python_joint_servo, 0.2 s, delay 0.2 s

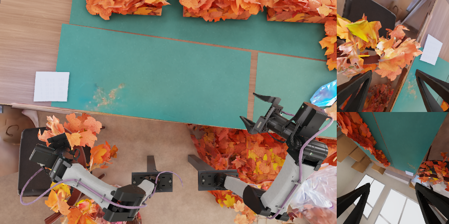R joints -16 94 119 -86 -39 95, 350 -163 388, 55 50 -67, -84 31 -45, 89. L joints 64 104 84 -46 1 -46, 191 561 147, 19 35 -92, 91 28 30, 89. Camera 295 197 1098, 5 -10 -99, 0 -100 10
right.servo_j([-0.283, 1.636, 2.081, -1.497, -0.685, 1.650])
right.gripper.move(0.089)
left.servo_j([1.123, 1.824, 1.466, -0.804, 0.024, -0.802])
left.gripper.move(0.089)

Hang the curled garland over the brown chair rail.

right.gripper.move(0.090)
left.servo_j([1.125, 1.810, 1.480, -0.845, 0.024, -0.802])
